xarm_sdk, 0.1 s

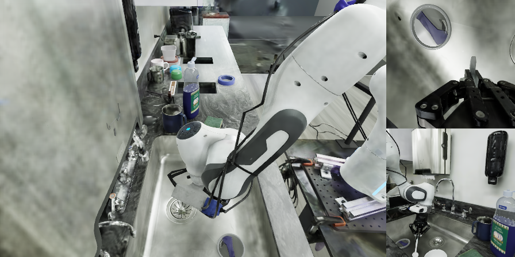R 513 80 76, -27 2 -96, 81 -54 -24, 9. Camera 583 483 736, 2 -78 -62, -100 -3 0
arm.set_servo_cartesian([512.7, 80.1, 76.5, -166.2, 7.2, 57.9])
arm.set_gripper_position(89)

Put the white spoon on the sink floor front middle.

arm.set_servo_cartesian([519.9, 87.2, 47.3, -166.0, 5.9, 57.2])
arm.set_gripper_position(0)
